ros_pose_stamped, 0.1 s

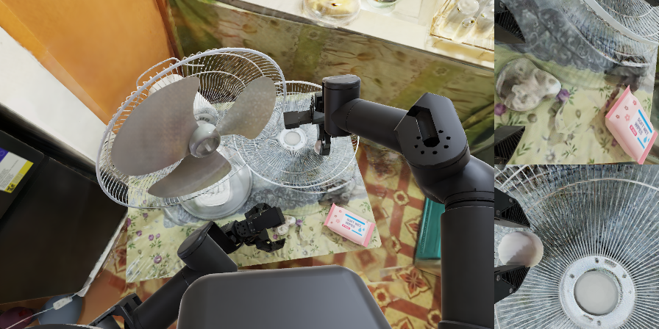R 534 -227 52, -10 -15 -98, 99 4 -11, 46. L 270 -74 22, 24 -60 -77, -93 -37 0, 97. Camera 143 21 898, 35 1 -94, 2 -100 0
right_pose: {position: {x: 0.5341, y: -0.2271, z: 0.0524}, orientation: {x: 0.688, y: 0.720, z: -0.092, w: 0.017}}
right_gripper: {position: 0.0460}
left_pose: {position: {x: 0.2697, y: -0.0737, z: 0.0217}, orientation: {x: 0.778, y: -0.527, z: 0.282, w: 0.193}}
left_gripper: {position: 0.0967}

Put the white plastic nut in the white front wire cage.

right_pose: {position: {x: 0.5323, y: -0.2247, z: 0.0437}, orientation: {x: 0.686, y: 0.722, z: -0.091, w: 0.015}}
right_gripper: {position: 0.0321}
left_pose: {position: {x: 0.2723, y: -0.0802, z: 0.0137}, orientation: {x: 0.778, y: -0.527, z: 0.282, w: 0.194}}
left_gripper: {position: 0.0974}
